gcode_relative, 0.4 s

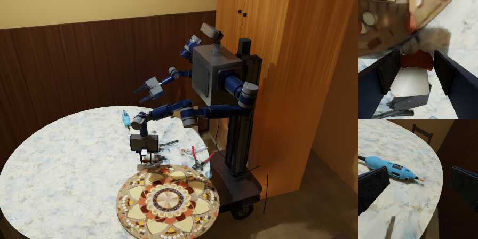R 383 -401 129, 92 -2 -38, 11 -95 30, 86. L 487 168 40, -1 0 -100, 92 -39 -1, 46. Camera 789 1534 1275, -29 -77 -56, -94 35 0

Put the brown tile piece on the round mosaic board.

T2 G91 G1 X0.4 Y5.7 Z12.2 A0.0 B0.0 C0.0 S0.8
